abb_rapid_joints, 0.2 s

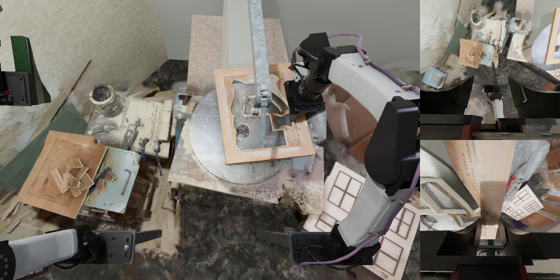R joints 8 121 88 -54 0 1, 369 -259 439, 6 0 -100, 13 -99 1, 41. L joints 11 85 111 -87 6 10, 275 352 733, 49 0 -87, -2 -100 -1, 87. Camera 61 16 1135, 31 -1 -95, 1 -100 1
T_ROB_R: MoveAbsJ [7.9,120.7,88.3,-54.1,0.3,0.7], vmax, fine, tool0;
T_ROB_R: g_MoveTo 41.2;
T_ROB_L: MoveAbsJ [11.1,85.1,111.1,-87.2,5.7,10.5], vmax, fine, tool0;
T_ROB_L: g_MoveTo 87.0;

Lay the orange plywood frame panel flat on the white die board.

T_ROB_R: MoveAbsJ [8.0,120.1,88.7,-54.5,0.2,0.7], vmax, fine, tool0;
T_ROB_R: g_MoveTo 0.0;
